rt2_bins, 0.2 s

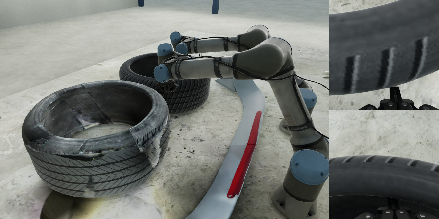R 791 -589 199, 1 -70 -71, -100 4 -5, 0. L 694 -69 172, 7 -32 -94, -97 -25 1, 0. Camera 201 1022 788, 37 -78 -51, -90 -43 0

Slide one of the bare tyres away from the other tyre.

0 128 127 130 128 128 128 255 128 127 128 128 128 128 255
